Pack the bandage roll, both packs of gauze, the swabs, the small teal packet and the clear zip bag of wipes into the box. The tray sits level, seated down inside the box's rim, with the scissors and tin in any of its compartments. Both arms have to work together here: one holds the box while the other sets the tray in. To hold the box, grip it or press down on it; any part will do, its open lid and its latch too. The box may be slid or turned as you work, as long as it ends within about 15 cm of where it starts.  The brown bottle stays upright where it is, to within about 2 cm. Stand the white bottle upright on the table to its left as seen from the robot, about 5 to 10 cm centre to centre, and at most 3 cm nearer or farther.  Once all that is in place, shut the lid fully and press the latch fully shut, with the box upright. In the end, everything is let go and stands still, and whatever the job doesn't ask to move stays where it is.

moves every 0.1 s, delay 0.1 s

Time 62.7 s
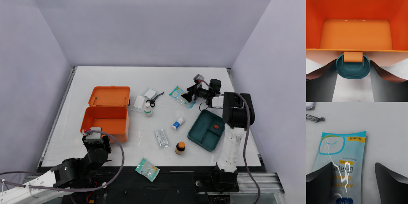C556 R554698407419521554556506582064 L447685318495534594600506503049

R507528493492504498500 L501503499
R507528493492504498500 L501502499
R507528493492504498500 L501502499
R507528493492504498500 L501502499
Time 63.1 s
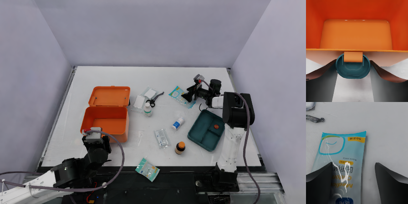C556 R554698407419520555557506582064 L447685318495534594600506503049

R508528493492504498500 L501503499
R507529493492504498500 L501502499
R507529493492504498500 L501502499
R507528493491504498500 L501502499
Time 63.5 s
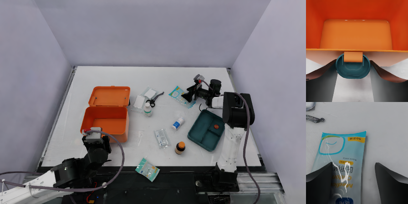C556 R554698407419520555557506582064 L447685318495534594600506503049

R506515494493503498500 L501503499
R504503495494502498500 L501502499
R503490495495501498500 L501502499
R501477496496500498500 L501502499
R499473496494499493500 L501502499
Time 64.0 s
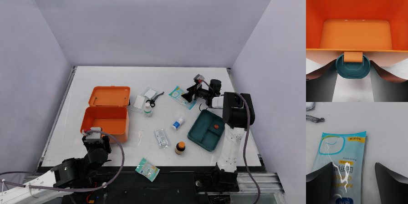C556 R554698407419521555557507582064 L447685318495534594600506503049

R497469497493498489500 L501502499
R495469498491498483522 L501502499
R493471497490497480522 L501502499
R490474494490496479516 L501502499
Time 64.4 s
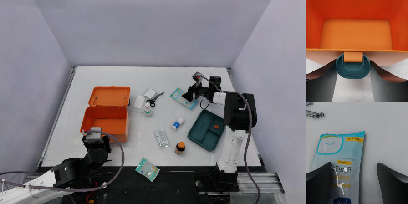C556 R554696406423536552559511580077 L447685318495534594600506503049

R491479491491496480500 L501502499
R493484489492496481500 L501502499
R495487488491497482500 L501502499
R495487489491497482500 L501502499
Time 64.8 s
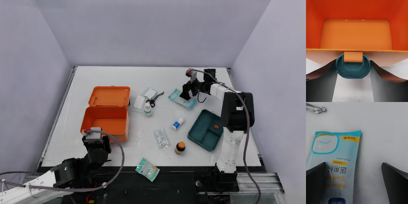C556 R550695405430556544559509581086 L447685318495534594600506503049

R495487491492497484500 L500503499
R497489493495497488500 L501502499
R499492495497498493500 L501502499
R501494497499498496500 L501503499
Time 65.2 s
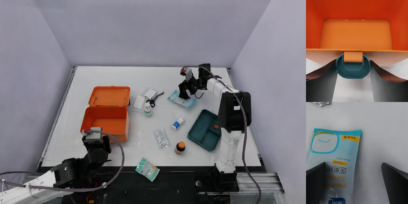C556 R548694404437567540558507581086 L447685318495534594600506503049

R501493499 L501503499
R500491502 L501502499
R499490503502498499500 L501503499
R499491504503498500500 L500503499
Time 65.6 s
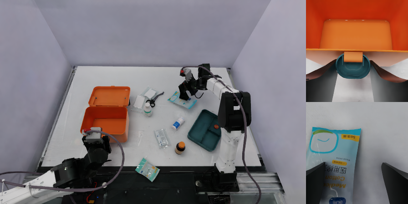C556 R549694402439569538558508581086 L447685318495534594600506503049

R498491504503499500500 L501502499
R497492504503499501500 L501502499
R498492504 L501502499
R498492504 L501502499
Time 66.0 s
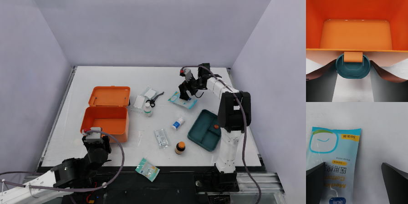C556 R549694402439570537557507582086 L447685318495534594600506503049

R498493504 L501502499
R498493504 L501503499
R498494503 L501503499
R498494503 L501502499
R498495503 L501502499
R498495503 L501502499
R498495503 L501502499
R498495502 L501502499
R498496502 L501502499
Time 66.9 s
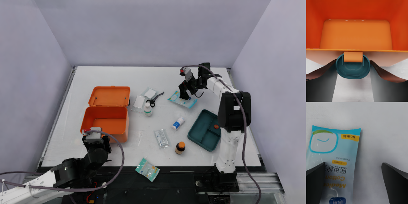C556 R549693403439570538557506582086 L447685318495534594600506503049

R498496501 L501502499
R499497500 L501502499
R499497500 L501503499
R499498500 L500503499
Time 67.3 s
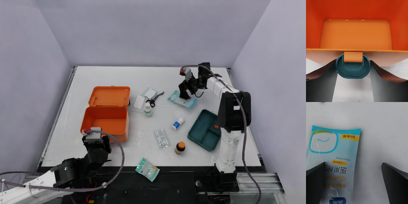C556 R548693403438569538557506582086 L447685318495534594600506503049

L501502499
L501502499
R499493497500508500466 L500503499
R498488494500515500466 L501503499
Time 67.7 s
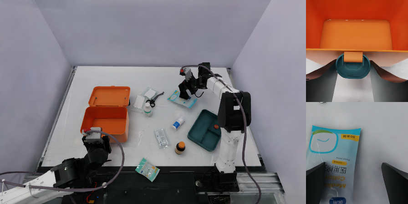C556 R548693403438569538557506582081 L447685318495534594600506503049

R498483491500523500476 L501503499
R500482489500528499500 L501502499
R503483491499532498500 L501502499
R506488492498534498500 L501503499
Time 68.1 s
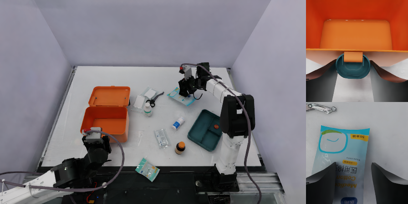C556 R545686401444567548569506572052 L447685318495534594600506503049

R507494491495535498500 L501502499
R509498489493535498500 L501502499
R509502488490535499500 L501502499
R510506485488535499500 L501502499
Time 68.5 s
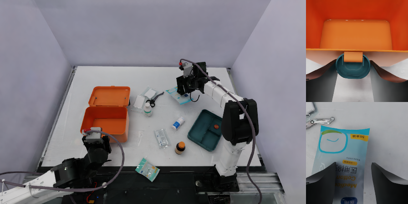C556 R543680400457568560586508551052 L447685318495534594600506503049

R511509482485534500500 L500503499
R511509481484533500500 L501503499
R510505482484533500500 L501502499
R509503484484532500500 L501503499
